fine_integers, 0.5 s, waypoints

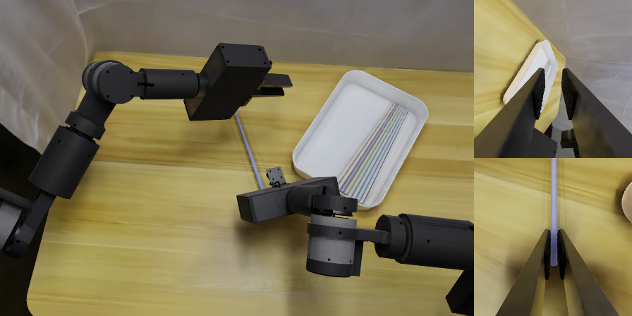R 397 -25 21, 34 26 -90, 34 -93 -14, 7. L 558 -34 170, 35 -82 -45, 12 -43 89, 19. Camera 91 14 857, 42 3 -91, 7 -100 0
39725,-2486,2114,-28399,-4645,-5756,703,55832,-3380,16957,20165,3524,2851,1851

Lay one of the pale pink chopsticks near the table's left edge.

39762,-2458,1914,-28384,-4657,-5766,1836,55832,-3379,16947,20177,3529,2855,1767
